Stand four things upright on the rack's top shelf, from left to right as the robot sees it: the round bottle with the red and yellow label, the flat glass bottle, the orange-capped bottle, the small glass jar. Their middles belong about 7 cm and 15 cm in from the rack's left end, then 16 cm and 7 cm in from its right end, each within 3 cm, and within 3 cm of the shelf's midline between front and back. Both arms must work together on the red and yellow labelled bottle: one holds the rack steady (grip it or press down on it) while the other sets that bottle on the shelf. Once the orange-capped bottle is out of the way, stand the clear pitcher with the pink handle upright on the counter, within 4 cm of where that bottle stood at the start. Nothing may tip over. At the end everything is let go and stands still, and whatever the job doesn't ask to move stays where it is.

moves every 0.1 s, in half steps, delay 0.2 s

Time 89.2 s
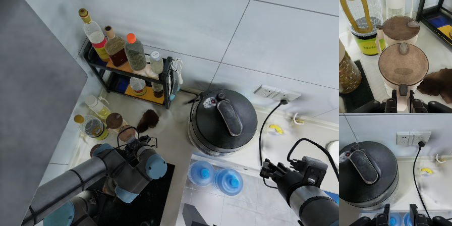C572 R580651256514588546596500471035 L455729286459581542571500570019

L498504501498500501481
L497494499
L499486498
L499474498
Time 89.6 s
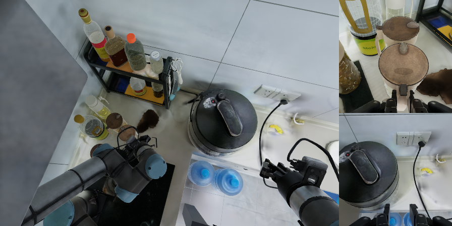C572 R580651256514588546596500471035 L455729287459581542571499570019

L502462499
L503452503
L503448503
L503458503
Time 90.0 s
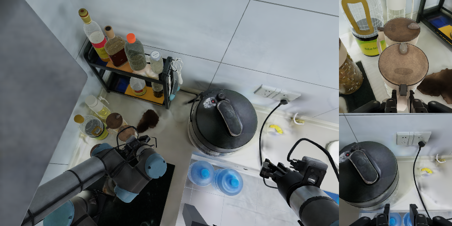C572 R580651256514588546596500471035 L454728286458581541571501570020

L503470501
L503480501
L503486501
L503490503
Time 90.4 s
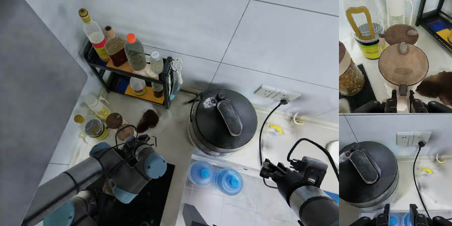C572 R580651256514588546596500471035 L454723286458581541571501570019

L503492503
L503494503
L501496502
hold
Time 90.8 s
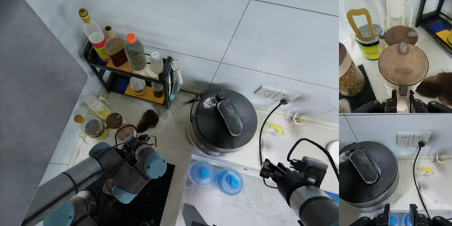C572 R580651256514588546596500471035 L454722286458581541571501570019

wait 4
L511500503500508500490
L522498504500516500490
L533496506500522500490
L540496506500528500490
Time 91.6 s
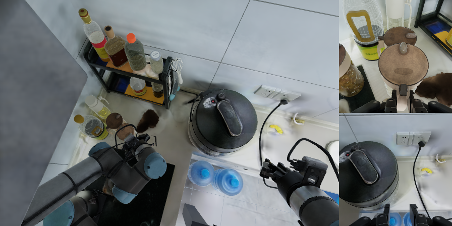C572 R580651256514588546596500471035 L455721287459581542572500570019

L544496507500530500490
L547496508500532500490
L547498510498532501490
L547498510498532501490
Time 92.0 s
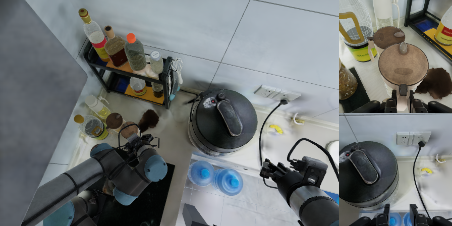C572 R580651256514588546596500471035 L459721288464581546578500562019

L546498513498532501490
L547498515500532500490
L546498519500532500490
L546498521500534500490
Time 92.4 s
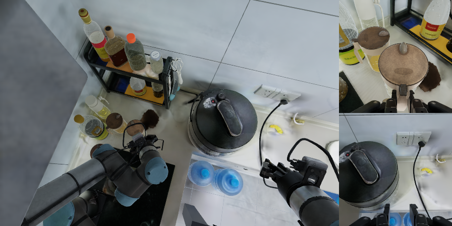C572 R580651256514588546596500471035 L465720289470581551586500551019

L545500522500534500490
L543502524500534500490
L541502525498534501490
L540504527499532503490
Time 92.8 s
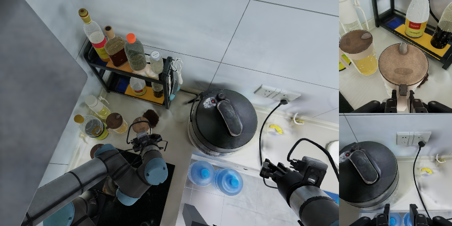C572 R580651256514588546596500471035 L470719292478581554592500539019

L538504528499532503490
L539504530500532500490
L541502531500532500490
L541500531500532500490
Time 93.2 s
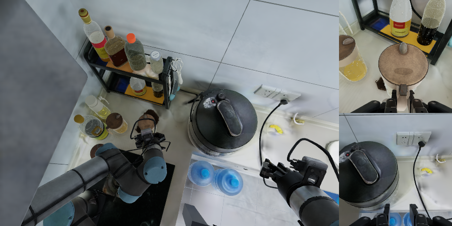C572 R580651256514588546596500471035 L475720295485581557597500526019

L541500531500532500490
L541500531500532500490
L541500531500532500490
L541502531500532500490
